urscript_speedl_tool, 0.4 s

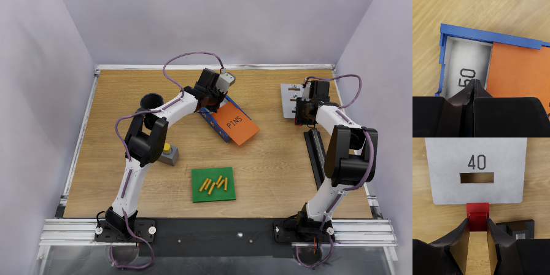R 366 920 592, 4 82 57, 100 0 -6, 22. L 40 923 668, 47 72 52, 74 0 -68, 0. Camera 979, -1 87 49, 100 1 0

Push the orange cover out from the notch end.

speedl(in_tool([0.000, 0.000, 0.000, 0.00, 0.00, 0.00]), a=5) # right
rq_move(254) # right
speedl(in_tool([0.004, 0.000, -0.001, 0.00, 0.00, 0.00]), a=5) # left
rq_move(255) # left
